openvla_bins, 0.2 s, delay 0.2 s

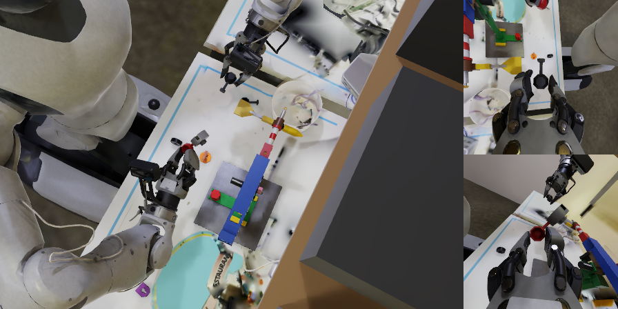R -109 -6 1019, 34 -91 26, 86 18 -48, 28. L -3 -192 1047, -47 75 47, -86 -51 -4, 30. Camera 1199, 0 -29 -96

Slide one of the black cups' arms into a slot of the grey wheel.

128 128 128 128 128 128 0 116 146 121 123 128 146 0
